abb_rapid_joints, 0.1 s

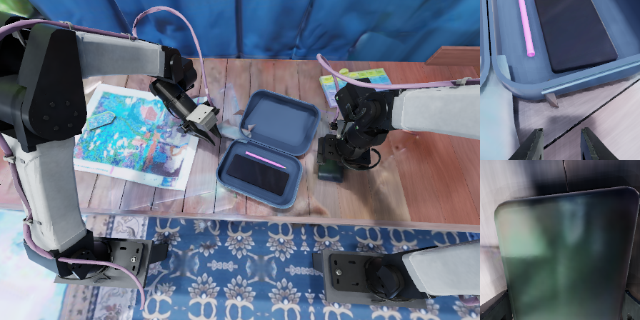R joints 12 101 51 -41 0 21, 263 -254 16, -2 -1 -100, -15 -99 1, 65. L joints -18 135 93 -67 48 113, 311 75 42, -44 -64 -63, -83 55 2, 22. Camera 59 -21 529, 36 4 -93, 5 -100 -2
T_ROB_R: MoveAbsJ [12.3,101.2,50.9,-41.0,0.2,20.9], vmax, fine, tool0;
T_ROB_R: g_MoveTo 65.3;
T_ROB_L: MoveAbsJ [-18.1,134.9,93.2,-67.2,48.4,113.4], vmax, fine, tool0;
T_ROB_L: g_MoveTo 22.5;

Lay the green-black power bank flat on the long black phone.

T_ROB_R: MoveAbsJ [13.9,95.9,56.9,-51.8,0.0,13.7], vmax, fine, tool0;
T_ROB_R: g_MoveTo 54.2;
T_ROB_L: g_MoveTo 22.6;
